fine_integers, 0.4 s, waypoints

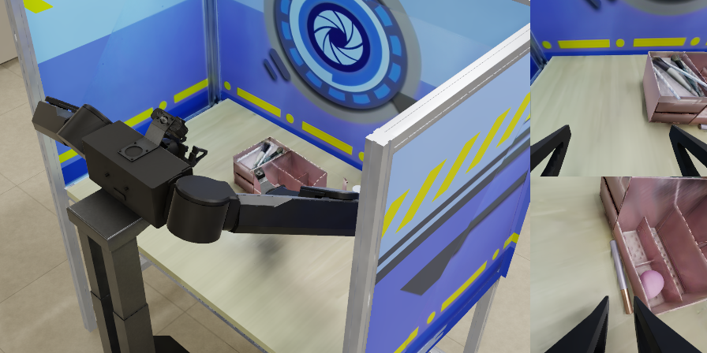R 449 8 90, 44 57 -69, 89 -38 25, 24. L 423 309 166, 93 -2 -36, -3 -100 -1, 97. Camera -744 -1095 1513, 57 53 -63, 69 -73 0
44935,758,9035,-21851,-16032,-11062,2362,42305,30920,16579,25892,-464,17734,9710

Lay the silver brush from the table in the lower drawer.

45048,-705,7804,-19680,-18749,-11556,2392,42315,30930,16564,25888,-461,17740,9709
